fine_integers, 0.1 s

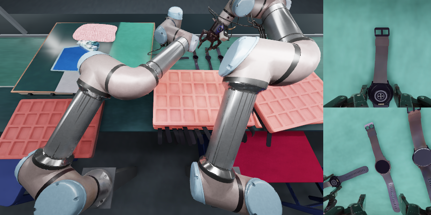R 800 -286 87, -20 41 -89, -34 -88 -33, 59. L 816 -74 -8, 3 1 -100, 99 13 3, 47. Camera 120 0 649, 40 0 -91, -1 -100 0
79991,-28557,8654,-26990,4246,3748,5879,81628,-7368,-780,20618,23429,391,4666

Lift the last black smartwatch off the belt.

80002,-28576,8650,-26997,4230,3734,5906,81631,-7478,-543,20628,23439,363,662
